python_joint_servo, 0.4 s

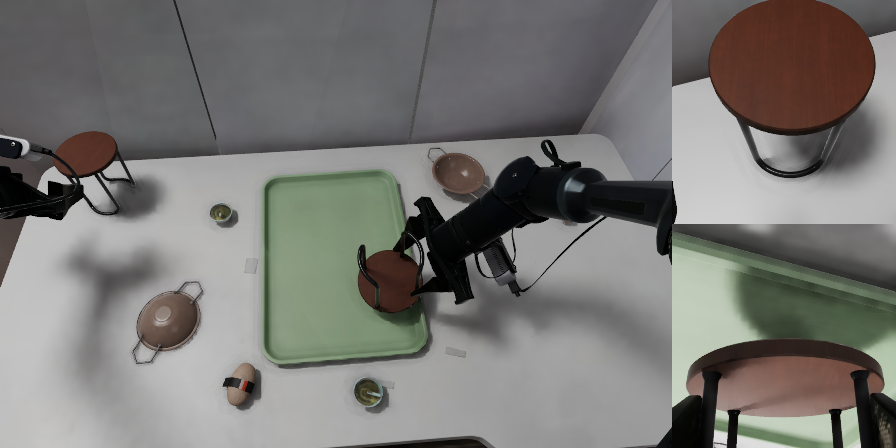R joints 11 108 -59 44 45 55, 317 -117 79, 1 54 -84, -97 -21 -15, 70. L joints 31 112 -70 -72 36 104, 468 438 151, 73 -21 -64, -29 -96 -2, 100. Camera -10 24 699, 56 -4 -83, -8 -100 0
right.servo_j([0.193, 1.888, -1.027, 0.775, 0.789, 0.965])
right.gripper.move(0.070)
left.servo_j([0.549, 1.952, -1.213, -1.252, 0.633, 1.810])
left.gripper.move(0.100)

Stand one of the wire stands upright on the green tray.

right.servo_j([0.211, 1.988, -1.030, 0.931, 0.872, 0.941])
right.gripper.move(0.042)
